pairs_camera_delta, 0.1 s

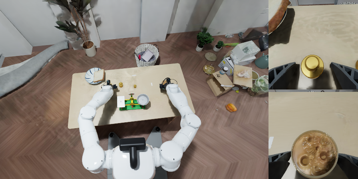R 308 -46 1389, -5 -24 97, 100 -6 4, 78. L -242 -41 1425, -4 -24 97, 100 -6 2, 60. Camera 1289, 0 -44 -90

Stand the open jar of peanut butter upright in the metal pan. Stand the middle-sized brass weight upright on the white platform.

R: position x=+0 y=-2 z=+8 rotation rx=-0.1 ry=+0.1 rz=+0.1 grip=+1 | L: position x=-2 y=+0 z=+4 rotation rx=-0.1 ry=-0.2 rz=+0.0
